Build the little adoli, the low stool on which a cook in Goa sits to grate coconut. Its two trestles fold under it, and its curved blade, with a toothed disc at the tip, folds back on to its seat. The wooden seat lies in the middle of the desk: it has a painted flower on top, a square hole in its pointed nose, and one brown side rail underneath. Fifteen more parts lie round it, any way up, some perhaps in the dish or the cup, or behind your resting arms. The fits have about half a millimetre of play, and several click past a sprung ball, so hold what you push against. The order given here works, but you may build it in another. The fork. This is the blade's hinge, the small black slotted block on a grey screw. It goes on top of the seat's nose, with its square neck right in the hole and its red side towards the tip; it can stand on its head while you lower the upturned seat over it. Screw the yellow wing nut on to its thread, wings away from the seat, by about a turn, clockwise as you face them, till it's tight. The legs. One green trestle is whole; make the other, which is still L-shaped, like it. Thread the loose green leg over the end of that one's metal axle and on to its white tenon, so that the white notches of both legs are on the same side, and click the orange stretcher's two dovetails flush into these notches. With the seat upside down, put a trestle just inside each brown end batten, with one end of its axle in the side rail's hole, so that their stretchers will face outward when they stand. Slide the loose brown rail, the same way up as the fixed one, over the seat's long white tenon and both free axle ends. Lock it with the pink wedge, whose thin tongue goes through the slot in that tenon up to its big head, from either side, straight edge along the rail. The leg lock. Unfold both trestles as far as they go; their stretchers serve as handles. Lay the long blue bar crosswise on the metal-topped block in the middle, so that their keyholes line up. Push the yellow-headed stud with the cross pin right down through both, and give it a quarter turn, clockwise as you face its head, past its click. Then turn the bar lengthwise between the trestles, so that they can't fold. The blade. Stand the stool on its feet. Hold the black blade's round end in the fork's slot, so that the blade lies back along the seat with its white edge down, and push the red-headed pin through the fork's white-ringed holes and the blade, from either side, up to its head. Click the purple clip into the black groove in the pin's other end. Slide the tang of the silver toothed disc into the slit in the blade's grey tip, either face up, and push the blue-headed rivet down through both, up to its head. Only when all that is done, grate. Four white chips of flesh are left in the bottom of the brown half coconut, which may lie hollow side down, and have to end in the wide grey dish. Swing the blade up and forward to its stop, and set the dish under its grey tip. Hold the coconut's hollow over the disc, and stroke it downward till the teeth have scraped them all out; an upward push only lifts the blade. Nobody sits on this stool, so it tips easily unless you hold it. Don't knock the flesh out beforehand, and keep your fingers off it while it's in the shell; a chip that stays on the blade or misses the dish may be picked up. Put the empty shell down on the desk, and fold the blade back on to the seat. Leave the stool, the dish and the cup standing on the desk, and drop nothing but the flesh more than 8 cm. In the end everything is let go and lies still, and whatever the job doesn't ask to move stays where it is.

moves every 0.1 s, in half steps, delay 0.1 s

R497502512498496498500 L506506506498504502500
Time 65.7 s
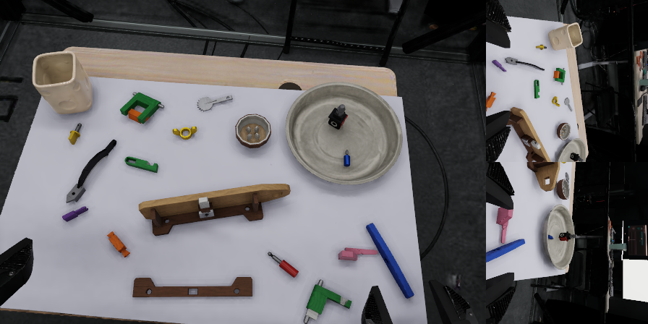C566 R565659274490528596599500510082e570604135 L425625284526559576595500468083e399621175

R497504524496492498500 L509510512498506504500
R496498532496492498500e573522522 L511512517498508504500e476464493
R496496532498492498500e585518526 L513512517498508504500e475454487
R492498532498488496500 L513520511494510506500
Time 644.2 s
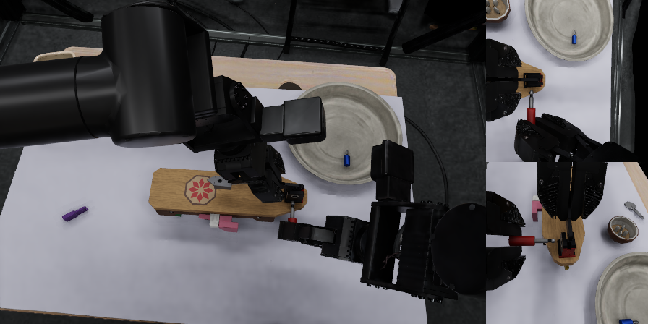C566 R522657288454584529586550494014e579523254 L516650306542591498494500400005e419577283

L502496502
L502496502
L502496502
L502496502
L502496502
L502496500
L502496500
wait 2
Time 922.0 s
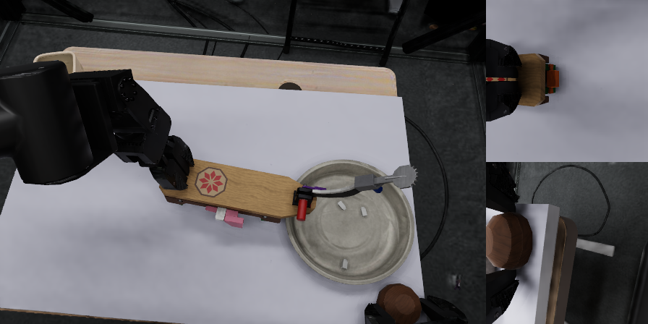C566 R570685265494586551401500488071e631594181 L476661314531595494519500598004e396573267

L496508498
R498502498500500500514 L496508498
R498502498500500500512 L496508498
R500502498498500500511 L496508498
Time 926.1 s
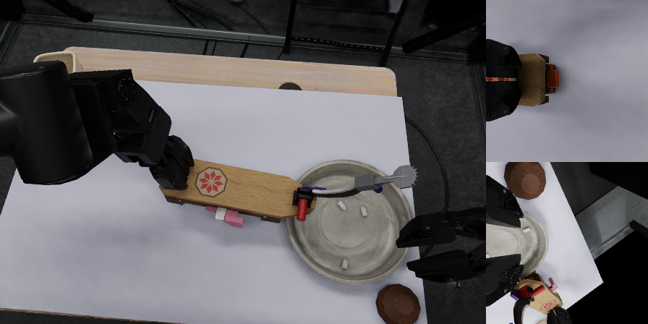C566 R565654279417556492453439563037e635582223 L476661314531595494519500598004e396573267

R503492516473512525500e486532533 L496508498
R501490516473512527500 L496508498
R501490516473512525500 L496508498
R501494512473512523500 L496508498
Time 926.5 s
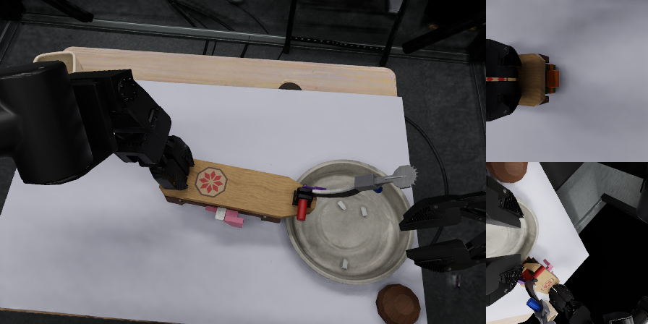C566 R564650284407536491471444578037e632587232 L476661314531595494519500598004e396573267

R499492512473512525500 L496508498
R499492512473510527500 L496508498
R499492510473510525500e494536500 L496508498
R496492510473510525500e499534488 L496508498
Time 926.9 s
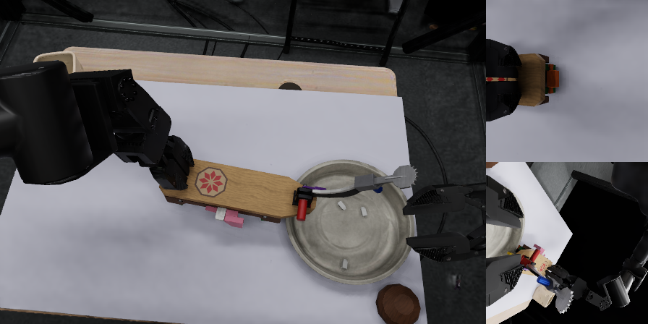C566 R564646288402516494487456589037e629592237 L476661314531595494519500598004e396573267

R495482518475512529500 L496508498
R493482516473512529500 L496508498
R493484514473512527500 L496508498
R495482516475510527500 L496508498
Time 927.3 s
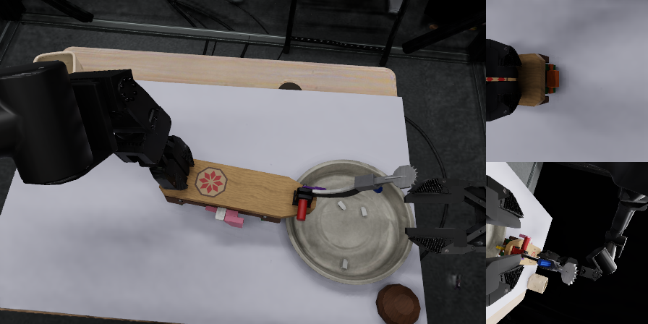C566 R564643292400496502503473596037e628597235 L476661314531595494519500598004e396573267

R495482518475510529500 L496508498
R493482518473512529500 L496508498
R489484513477510525500e503512484 L496508498
R487484511481508519500e503510484 L496508498
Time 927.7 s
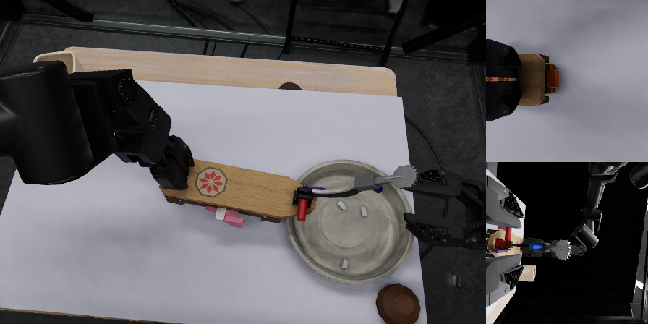C566 R562638297404477513514495599037e628600234 L476661314531595494519500598004e396573267

R479486513489506511500 L496508498
R476488507496502506500 L496508498
R476490503 L496508498
R480494503 L496508498
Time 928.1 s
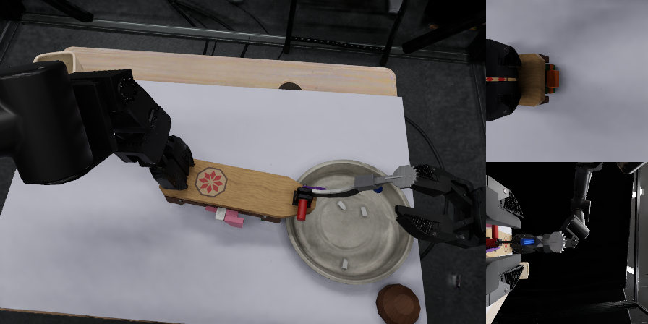C566 R559636298405472516517500599037e628600233 L476661314531595494519500598004e396573267

R484496503 L496508498
R486496501 L496508498
R486496501 L496508498
R486496501 L496508498
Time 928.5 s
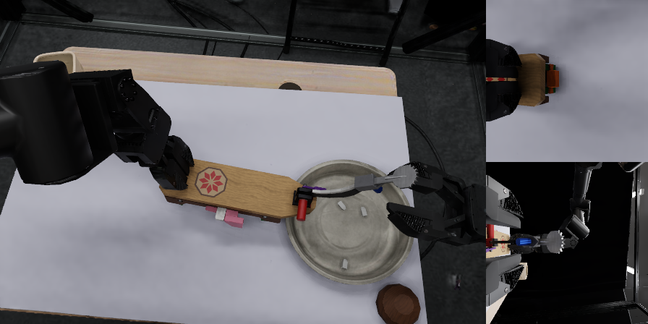C566 R555635299405472516517501599037e628600234 L476661314531595494519500598004e396573267

R488496503 L496508498
R494496502 L496508498
L496508498
L496508498
